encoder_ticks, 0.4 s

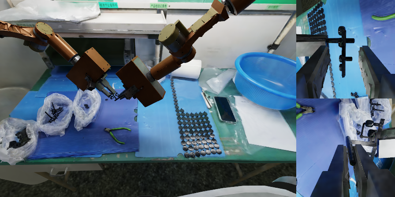R joints 44 83 -39 -104 33 10 29, 497 18 188, 23 67 -70, 46 57 69, 3. L joints -31 58 39 -89 4 -53 1, 517 62 192, -38 -60 -70, 23 68 -70, 22. Base. Head -10 48. Camera 118 -9 582, 66 -13 -74, -17 -98 2
2543,2995,1604,864,2419,2157,2379,3,1696,2707,2488,1037,2094,1446,2055,22,0,0,2048,1933,2593

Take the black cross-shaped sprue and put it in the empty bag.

2544,2994,1604,863,2419,2157,2379,0,1698,2707,2488,1038,2096,1446,2056,0,0,0,2048,1934,2593
